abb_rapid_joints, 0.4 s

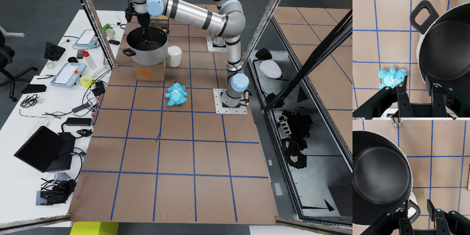R joints 102 -62 44 -73 -90 11, 639 -107 420, 0 0 -100, 1 -100 0, 42. L joints -93 -113 -52 -105 90 -4, 638 213 416, -1 0 -100, 1 -100 0, 41. Camera 453 1102 1018, -2 -49 -87, -100 -2 3
T_ROB_R: MoveAbsJ [101.7,-61.8,44.3,-72.8,-90.4,11.0], vmax, fine, tool0;
T_ROB_R: g_MoveTo 41.6;
T_ROB_L: MoveAbsJ [-92.9,-112.7,-52.2,-105.3,90.4,-3.7], vmax, fine, tool0;
T_ROB_L: g_MoveTo 41.5;

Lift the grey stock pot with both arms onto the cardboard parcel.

Stop;
